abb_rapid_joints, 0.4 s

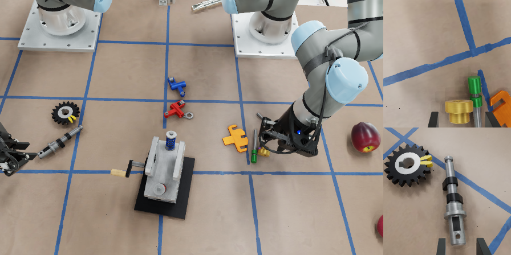R joints 72 -62 93 -92 -78 -150, 527 -345 73, -39 37 -85, 76 64 -7, 31. L joints -78 -103 -120 -50 80 28, 499 289 63, 0 -19 -98, -29 -94 18, 46. Camera 866 18 799, -50 6 -87, 2 100 6
T_ROB_R: MoveAbsJ [72.3,-62.2,93.4,-92.3,-77.9,-150.3], vmax, fine, tool0;
T_ROB_R: g_MoveTo 30.7;
T_ROB_L: MoveAbsJ [-78.4,-102.8,-119.6,-49.8,79.9,28.3], vmax, fine, tool0;
T_ROB_L: g_MoveTo 45.8;

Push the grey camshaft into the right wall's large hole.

T_ROB_R: MoveAbsJ [73.0,-60.3,93.9,-93.2,-78.7,-155.0], vmax, fine, tool0;
T_ROB_R: g_MoveTo 31.1;
T_ROB_L: MoveAbsJ [-78.4,-103.0,-119.7,-49.5,79.8,28.4], vmax, fine, tool0;
T_ROB_L: g_MoveTo 45.5;
